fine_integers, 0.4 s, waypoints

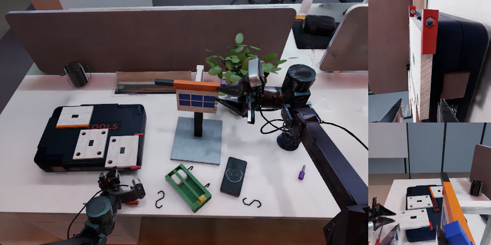R 448 -63 364, 9 100 0, 100 -9 3, 30. L 338 261 100, 97 8 -23, -22 -10 -97, 25. Camera 4 -4 815, 61 6 -79, 5 -100 -3
44775,-6310,36432,-12595,-11849,-12924,2986,33844,26105,10010,-14850,12535,-10900,2457

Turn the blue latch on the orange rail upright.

46654,-6489,37662,-12752,-11637,-12721,2988,35453,26456,9309,-13645,12659,-10692,2409
